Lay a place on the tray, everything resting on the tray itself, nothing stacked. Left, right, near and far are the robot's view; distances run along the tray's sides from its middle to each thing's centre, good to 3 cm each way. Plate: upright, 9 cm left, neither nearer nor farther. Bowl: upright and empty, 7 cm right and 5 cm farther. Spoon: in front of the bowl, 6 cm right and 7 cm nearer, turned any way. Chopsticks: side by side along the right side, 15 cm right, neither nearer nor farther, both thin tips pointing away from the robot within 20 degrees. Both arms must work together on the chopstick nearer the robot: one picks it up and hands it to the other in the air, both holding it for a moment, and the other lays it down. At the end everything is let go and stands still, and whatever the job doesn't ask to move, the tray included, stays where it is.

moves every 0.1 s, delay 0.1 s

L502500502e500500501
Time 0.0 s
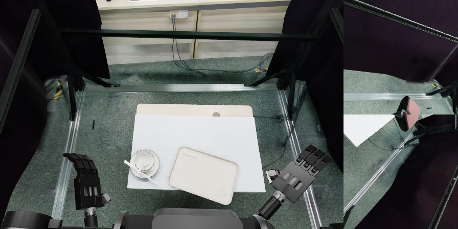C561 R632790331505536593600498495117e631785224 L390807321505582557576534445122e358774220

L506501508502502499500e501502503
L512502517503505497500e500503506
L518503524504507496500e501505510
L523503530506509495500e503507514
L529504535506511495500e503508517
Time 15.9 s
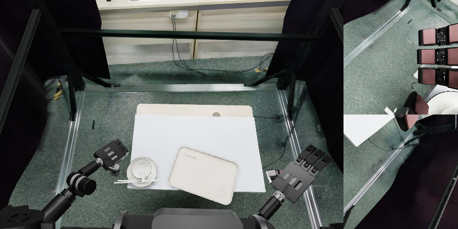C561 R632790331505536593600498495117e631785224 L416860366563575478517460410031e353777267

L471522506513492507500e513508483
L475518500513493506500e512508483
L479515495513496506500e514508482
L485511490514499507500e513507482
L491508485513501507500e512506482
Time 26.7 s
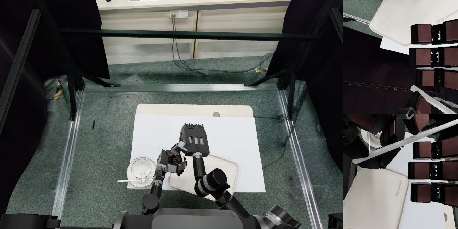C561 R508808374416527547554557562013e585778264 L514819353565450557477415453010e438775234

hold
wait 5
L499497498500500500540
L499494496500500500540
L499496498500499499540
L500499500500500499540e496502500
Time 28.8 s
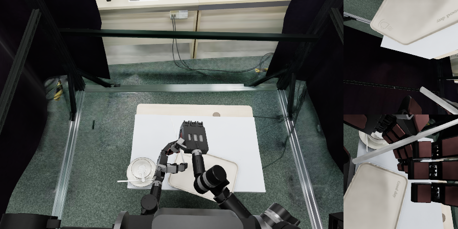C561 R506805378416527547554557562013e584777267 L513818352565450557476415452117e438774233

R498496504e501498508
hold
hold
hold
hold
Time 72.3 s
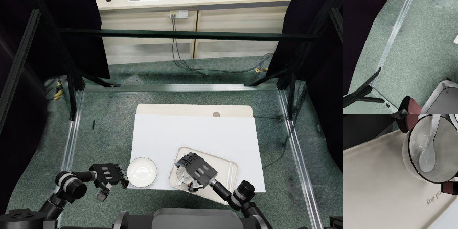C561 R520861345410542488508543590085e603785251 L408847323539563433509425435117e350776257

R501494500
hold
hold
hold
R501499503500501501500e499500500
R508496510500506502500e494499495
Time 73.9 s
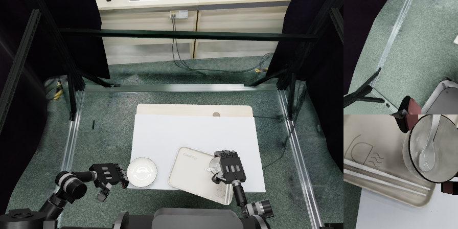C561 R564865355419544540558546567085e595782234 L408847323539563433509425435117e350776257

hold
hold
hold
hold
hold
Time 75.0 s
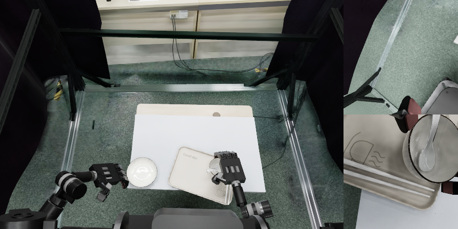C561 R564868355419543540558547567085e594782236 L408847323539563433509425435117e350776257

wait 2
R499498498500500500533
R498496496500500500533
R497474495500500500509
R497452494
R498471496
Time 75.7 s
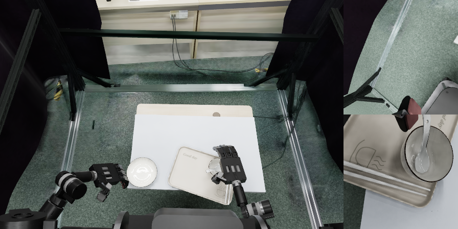C561 R563859353419543540558548566117e594782231 L408847323539563433509425435117e350776257

R500495499
hold
hold
hold
R499496498500500500460
R498492497500500500460
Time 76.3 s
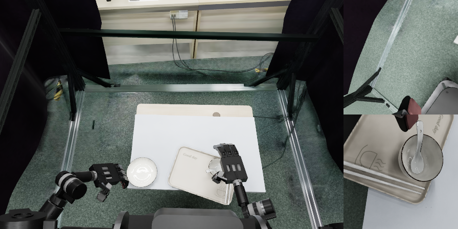C561 R562854352419543540558547566096e596782226 L408847323539563433509425435117e350776257

R499495498500500500464
R500499499500500500461
hold
hold
hold
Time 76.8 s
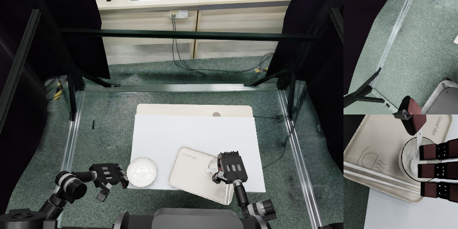C561 R562853352419543540558547566038e597782225 L408847323539563433509425435117e350776257

hold
R496499503502498499500e500501503
R487495509506492497500e505504510
R477491515511485494500e513507519
R471491518515479491500e519509528
R468493516516475490500e523509535
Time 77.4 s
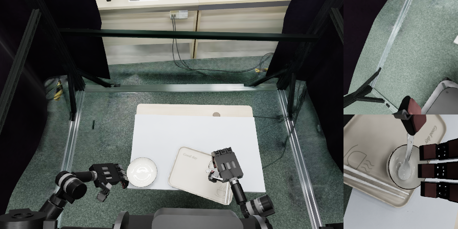C561 R554850357416545531548533581039e601784231 L408847323539563433509425435117e350776257

R471498511517473488500e526508539
R479505505516472487500e527505541
R490511500514472487500e527502540
R500515497512475488500e526500537
R508517496508479489500e522498532
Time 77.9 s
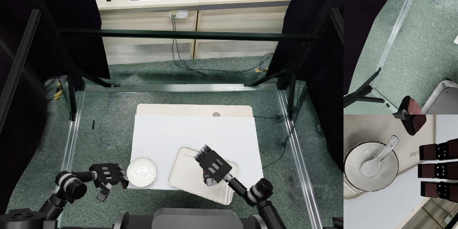C561 R542852360420560502502500600039e615787250 L408847323539563433509425435117e350776257

R512515496505484491500e517497524
R509509499504492495500e510498514
R504503500501498498500e503499505
hold
hold
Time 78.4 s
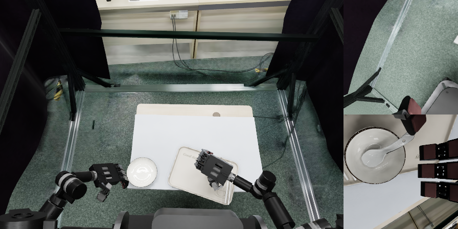C561 R546857358428569491482494598039e622786260 L408847323539563433509425435117e350776257

hold
hold
R500505501e497499505
R500515501e491497513
R499520500e487496517
R498515500e490496515
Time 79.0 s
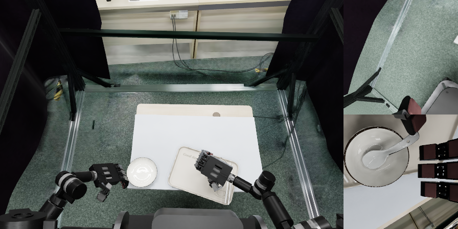C561 R546862358428569491482494598039e620785262 L408847323539563433509425435117e350776257

R498505500e496498507
hold
hold
hold
hold
R500500500500500500481
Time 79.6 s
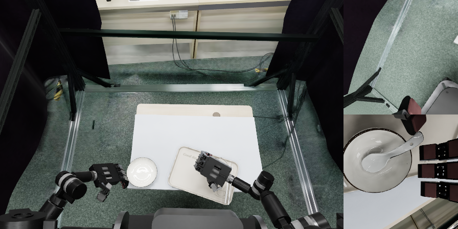C561 R546864358428569491482494598039e618784265 L408847323539563433509425435117e350776257

R500500500500500500481
hold
hold
hold
hold
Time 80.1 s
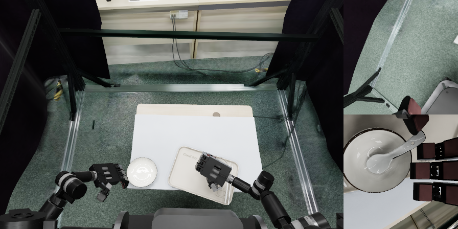C561 R546864358428569491482494598019e619785265 L408847323539563433509425435117e350776257

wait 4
R500496500
R500492500
R501488500
R501485500
R500492500
hold
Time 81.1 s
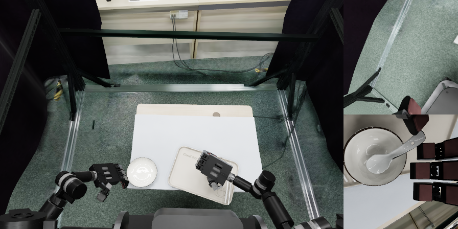C561 R545858358428569491482494598019e622786261 L408847323539563433509425435117e350776257

hold
hold
R500487500
R500473500
R501470499
R501470499
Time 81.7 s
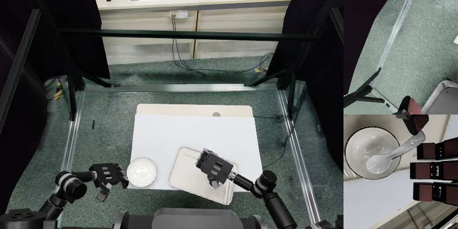C561 R545851358428569491482495598019e625786257 L408847323539563433509425435117e350776257

R501484500
R501498500
hold
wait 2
R496482485
R492464469
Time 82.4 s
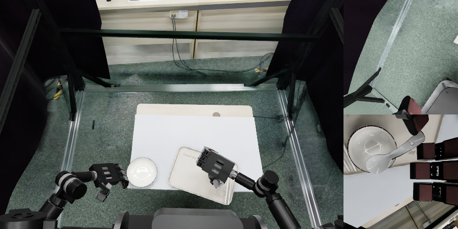C561 R545843357428569491482495598019e629786254 L408847323539563433509425435117e350776257

R496479479
R500497495
hold
hold
R499476496
R497453491
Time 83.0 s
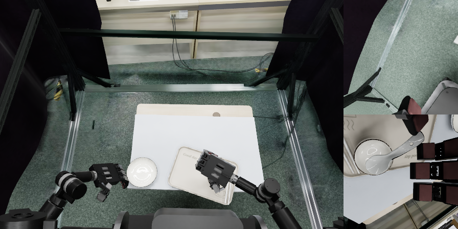C561 R543834350428569491482495598019e633786246 L408847323539563433509425435117e350776257

R497448490
R498447490
R498447491
R498447491
R498447491
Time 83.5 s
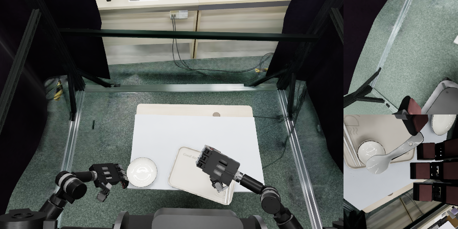C561 R541805344428569490482495598019e636786242 L408847323539563433509425435117e350776257

R497447491
R498470496
R499493501
hold
hold
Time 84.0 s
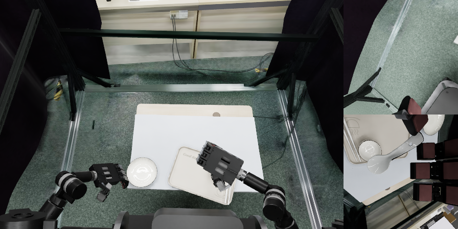C561 R540789341428569491482494598019e627787240 L408847323539563433509425435117e350776257

hold
R500502500e502500500
R499507500501499499500e502500500
R496513500501498498500e500500500
R494520500500498498500e498500500
R493525501500497498500e498500500
R492530500500497498500e498500500
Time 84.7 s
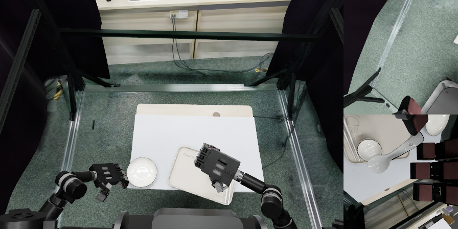C561 R539796342431571490479493598019e626787240 L408847323539563433509425435117e350776257

R492534499501497497500e498500499
R491538498501497497500e497500499
R491540497501497497500e497500499
R493542496501497497500e497500500
R494543495501498497500e497500500
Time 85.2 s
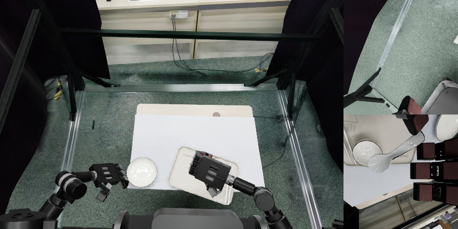C561 R534817342436576488473492596019e625787239 L408847323539563433509425435117e350776257

R495544494501499497500e496500500
R496544493501499497500e496500500
R498543492501499496500e496500500
R500542492501500496500e496500500
R502540491501500496500e497500500
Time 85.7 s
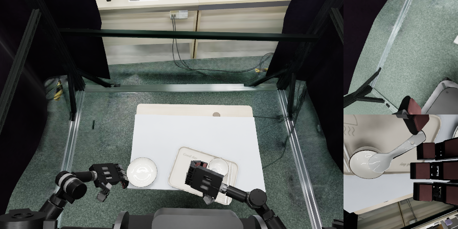C561 R533841339442581490470490595019e623787239 L408847323539563433509425435117e350776257

R504538491501500496500e497500500
R505535492502501496500e497500499
R506532491501502496500e498500499
R507528491500501496500e498500499
R507524493501501496500e498500500
